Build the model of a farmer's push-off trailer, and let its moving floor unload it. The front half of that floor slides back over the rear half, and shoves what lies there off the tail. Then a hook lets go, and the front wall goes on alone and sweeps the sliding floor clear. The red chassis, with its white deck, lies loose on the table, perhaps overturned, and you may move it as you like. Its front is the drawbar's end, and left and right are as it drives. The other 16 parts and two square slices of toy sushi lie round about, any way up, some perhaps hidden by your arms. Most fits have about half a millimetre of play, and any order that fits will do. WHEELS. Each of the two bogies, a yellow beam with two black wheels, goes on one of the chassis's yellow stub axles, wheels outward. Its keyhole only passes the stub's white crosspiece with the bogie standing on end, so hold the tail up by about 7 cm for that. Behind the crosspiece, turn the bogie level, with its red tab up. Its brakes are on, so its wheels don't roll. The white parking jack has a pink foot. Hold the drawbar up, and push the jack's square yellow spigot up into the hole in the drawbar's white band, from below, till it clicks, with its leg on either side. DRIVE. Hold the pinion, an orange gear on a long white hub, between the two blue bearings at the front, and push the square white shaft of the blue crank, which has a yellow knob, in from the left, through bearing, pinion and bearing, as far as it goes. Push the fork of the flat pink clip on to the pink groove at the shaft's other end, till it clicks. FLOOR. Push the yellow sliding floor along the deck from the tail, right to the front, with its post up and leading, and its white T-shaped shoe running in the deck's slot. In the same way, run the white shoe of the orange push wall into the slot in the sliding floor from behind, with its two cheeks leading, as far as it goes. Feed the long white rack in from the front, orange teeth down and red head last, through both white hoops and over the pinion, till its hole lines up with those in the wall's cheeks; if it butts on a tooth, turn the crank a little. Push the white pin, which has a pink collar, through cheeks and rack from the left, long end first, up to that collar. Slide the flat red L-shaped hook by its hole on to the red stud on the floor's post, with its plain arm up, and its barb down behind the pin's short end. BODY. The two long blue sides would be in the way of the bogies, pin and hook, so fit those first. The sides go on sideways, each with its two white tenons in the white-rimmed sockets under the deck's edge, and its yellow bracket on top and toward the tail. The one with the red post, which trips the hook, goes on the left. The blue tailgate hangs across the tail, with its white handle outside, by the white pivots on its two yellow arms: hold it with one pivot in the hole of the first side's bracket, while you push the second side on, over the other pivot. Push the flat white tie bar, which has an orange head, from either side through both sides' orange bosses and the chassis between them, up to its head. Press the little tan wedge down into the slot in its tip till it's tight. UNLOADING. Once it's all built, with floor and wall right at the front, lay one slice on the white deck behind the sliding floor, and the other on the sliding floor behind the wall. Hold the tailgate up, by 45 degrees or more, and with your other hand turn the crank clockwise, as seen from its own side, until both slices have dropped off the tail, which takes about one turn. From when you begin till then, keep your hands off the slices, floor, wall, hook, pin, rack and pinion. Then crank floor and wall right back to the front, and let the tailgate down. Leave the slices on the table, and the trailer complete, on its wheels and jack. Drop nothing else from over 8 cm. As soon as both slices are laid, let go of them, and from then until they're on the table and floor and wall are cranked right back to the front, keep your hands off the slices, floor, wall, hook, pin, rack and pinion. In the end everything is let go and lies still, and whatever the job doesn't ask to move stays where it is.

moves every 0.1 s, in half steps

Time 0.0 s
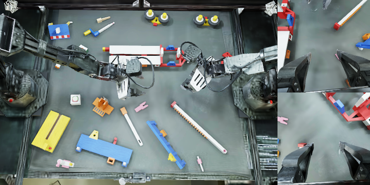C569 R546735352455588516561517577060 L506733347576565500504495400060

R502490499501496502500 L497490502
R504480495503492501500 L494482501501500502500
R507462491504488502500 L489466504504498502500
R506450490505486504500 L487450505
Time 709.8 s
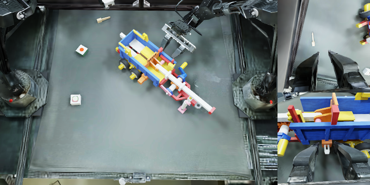C569 R524733374438543434427499568033 L467716426507600504539501408020

L484568547493502509500
L486566543495502508500
L490556534496502505500
L495548526
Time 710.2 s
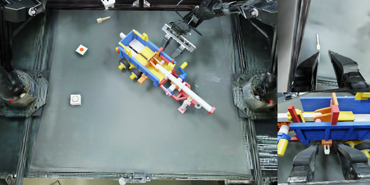C569 R524733374438543434427499568033 L464727431501600499537499407020

L499538522
L498534515500500500500
L496530512
L495520508
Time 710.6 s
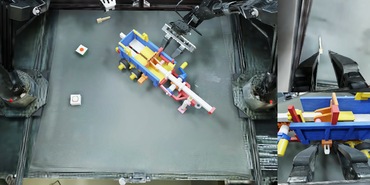C569 R524733374438543434427499568033 L464732433500600499536499407020

L497520507
L497518507
L495522503
L492524502
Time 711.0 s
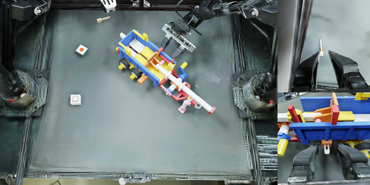C569 R524733374438543434427499568033 L464735434500600500536499407020

L492524502
L492520502
L494514501
L494510501
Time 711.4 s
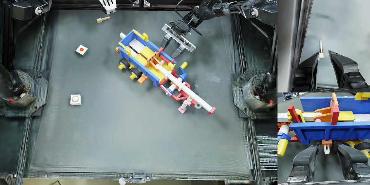C569 R524733374438543434427499568033 L464737434500600500536499407020

L493508500
L494506501
L494504501
L496502500
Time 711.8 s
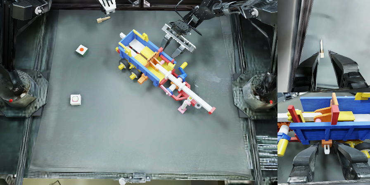C569 R524733374438543434427499568033 L464738434500600499536499407020

hold
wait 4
L499504503
L500508504
L499514505
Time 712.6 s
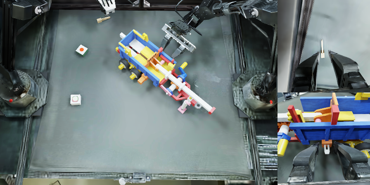C569 R524733374438543434427499568033 L464738434501600500537499407020

L498518504
L499520503
L498522504
L499522503
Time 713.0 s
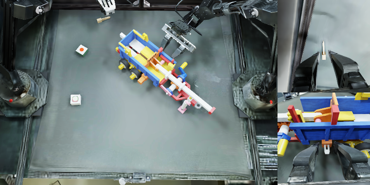C569 R524733374438543434427499568033 L463740435501600500537499407020

L498522501
L497524499
L499522498
L497524499
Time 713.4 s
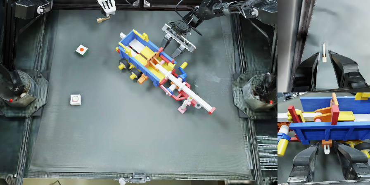C569 R524733374438543434427499568033 L463743435501600500537499407020

L500522500
L499522498
L499522498
L499522498
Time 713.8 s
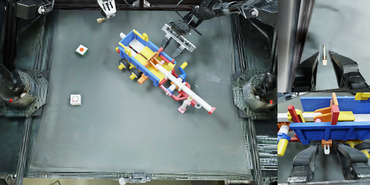C569 R524733374438543434427499568033 L463746435501600500537499407020

L497516499
L499510498
L499508498
L499508498
L499506498
L499506498
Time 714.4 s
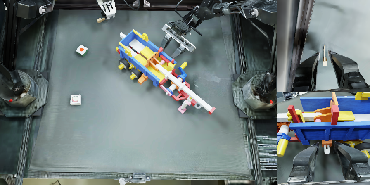C569 R524733374438543434427499568033 L463747435501600500537499407020

hold
hold
hold
hold
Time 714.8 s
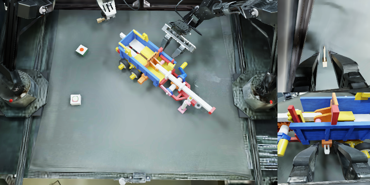C569 R524733374438543434427499568033 L463747435501600499537499407020

L500500500500500500480
L500498500500500500480
L500500500500500500492
hold
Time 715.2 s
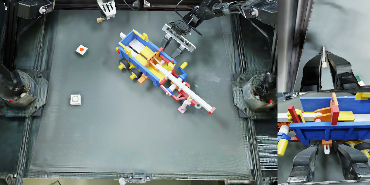C569 R524733374438543434427499568033 L463747435501600499537499407003

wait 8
L500490500
L498478501
L501462502
L505442504
